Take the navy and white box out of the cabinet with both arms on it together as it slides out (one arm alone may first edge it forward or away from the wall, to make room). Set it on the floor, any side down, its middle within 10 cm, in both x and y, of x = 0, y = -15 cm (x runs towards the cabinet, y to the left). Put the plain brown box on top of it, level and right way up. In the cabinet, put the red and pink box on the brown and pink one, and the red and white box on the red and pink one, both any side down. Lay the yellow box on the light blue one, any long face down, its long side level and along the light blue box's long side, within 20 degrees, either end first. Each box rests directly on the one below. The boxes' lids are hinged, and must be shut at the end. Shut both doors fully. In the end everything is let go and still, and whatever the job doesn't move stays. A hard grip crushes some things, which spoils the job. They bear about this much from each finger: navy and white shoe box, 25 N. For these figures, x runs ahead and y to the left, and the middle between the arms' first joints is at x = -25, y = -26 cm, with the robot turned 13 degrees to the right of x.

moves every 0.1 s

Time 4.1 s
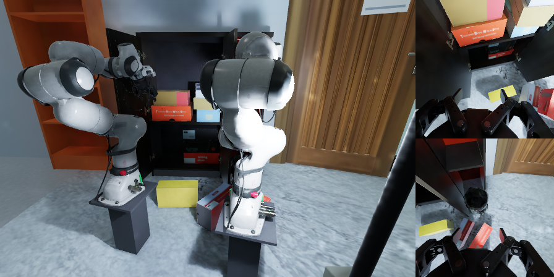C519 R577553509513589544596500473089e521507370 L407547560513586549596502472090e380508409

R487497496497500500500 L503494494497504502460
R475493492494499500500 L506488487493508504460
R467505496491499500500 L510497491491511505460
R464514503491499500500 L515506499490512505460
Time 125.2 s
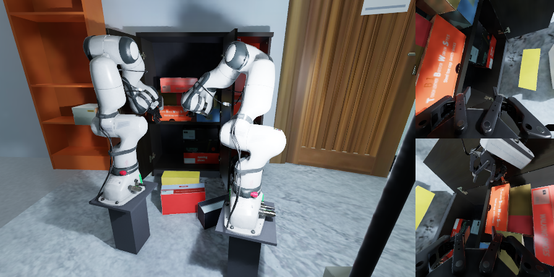C519 R463569593453553571485416552056e543489467 L413590604528579554515552416057e398479472

R509530504490503502500 L508530484493502496500
R505521506492502503500 L508524487494502497500
R504524509492502503500 L507523487494502496500
R503527510492502503500 L507523487494502496500
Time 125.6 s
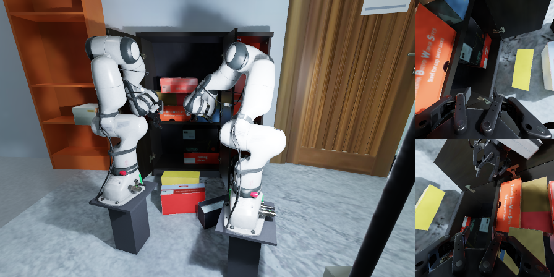C519 R468579592455560567483421559056e544490468 L413598600530582549516546413057e398479475

R504534511491503503500 L508526485493502496500
R501526512493502503500 L507521488494502496500
R500528510492502503500 L508523487494502497500
R500531509491502503500 L509525486493502496500
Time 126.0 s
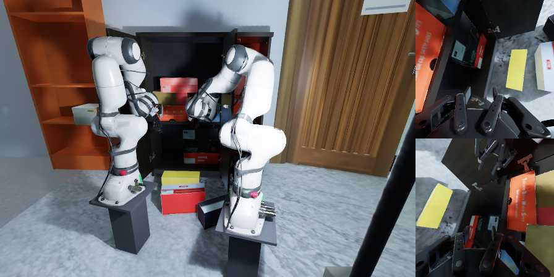C519 R471590591457566562483427566056e545492471 L414605596532584544516541410057e398479478

R501536508491502502500 L510529483492502496500
R499526510493502503500 L509523487494502497500
R498529508493502503500 L509525486494502497500
R498532506492502502500 L511527484493502497500
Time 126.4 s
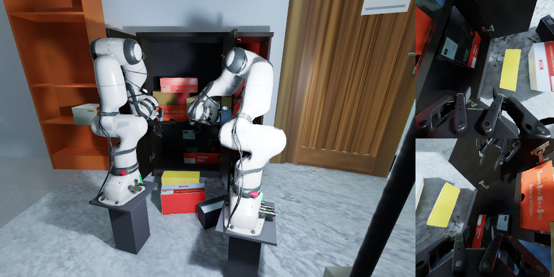C519 R474601589458571557483432571056e545494475 L415613591533586539516535408057e399480482

R500538504491502501500 L512531480492502497500
R497529506493502502500 L510524485493502497500
R496530504493502502500 L511526484493502498500
R496532501492502502500 L512529482492502498500
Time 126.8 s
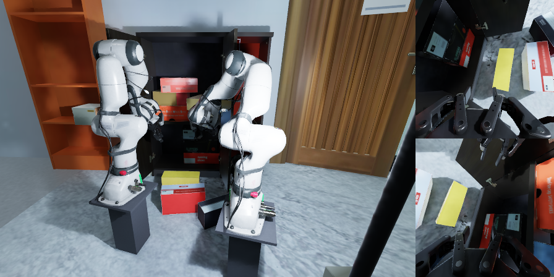C519 R477610587460575553482437576056e545496478 L416620587534588533516529406057e399481486

R497538498491502501500 L514534479491502498500
R496529501493502501500 L513527483493502498500
R495531497493502501500 L514529481493502498500
R494533493492502501500 L515531480492502499500
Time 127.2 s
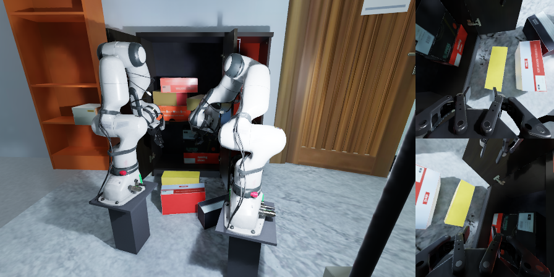C519 R478622582461580546481444581056e544499481 L418630580535590525515521403057e400482493

R494538489491502500500 L517535477491502499500
R494529493493502500500 L516528482493502499500
R494530492493502500500 L515530481492502500500
R494531489492502500500 L514532481492501500500
